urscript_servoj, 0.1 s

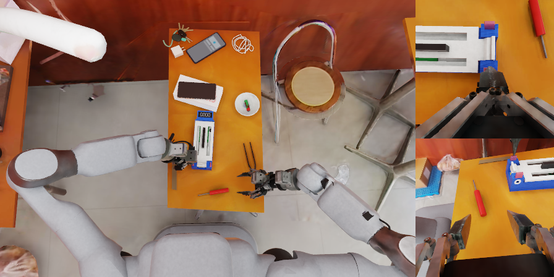R joints 57 0 -118 121 41 -1 -45, 278 -150 82, 2 75 -67, 100 -3 0, 59. L joints -51 -55 104 -113 -68 23 23, 366 28 66, -2 -42 -91, -100 7 -1, 0. Camera 118 -30 1391, 25 0 -97, -1 -100 0
servoj([0.9980, -0.0035, -2.0643, 2.1105, 0.7148, -0.0201, -0.7769]) # right
rq_move(85) # right
servoj([-0.8907, -0.9547, 1.8127, -1.9655, -1.1855, 0.4047, 0.4077]) # left
rq_move(255) # left

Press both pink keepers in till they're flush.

rq_move(83) # right
servoj([-0.8719, -0.9619, 1.8188, -1.9559, -1.1774, 0.3964, 0.3973]) # left
